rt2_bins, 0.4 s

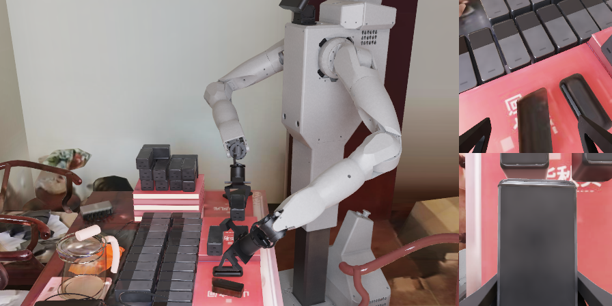R 432 156 153, 15 41 -90, 93 -36 -1, 55. L 607 521 159, 49 -50 -71, -71 -70 1, 78. Camera 1053 1762 996, -32 -88 -34, -94 34 0

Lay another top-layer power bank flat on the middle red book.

0 128 129 113 128 128 128 214 128 128 128 128 128 128 29
